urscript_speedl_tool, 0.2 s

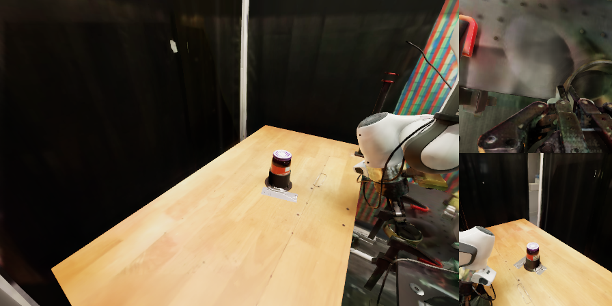R 522 470 396, 42 88 -24, -49 -1 -87, 6. Camera 472, 0 49 87, 100 1 0

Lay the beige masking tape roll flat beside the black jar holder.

speedl(in_tool([0.002, -0.038, -0.192, 0.05, 0.02, -0.08]), a=5)
rq_move(255)
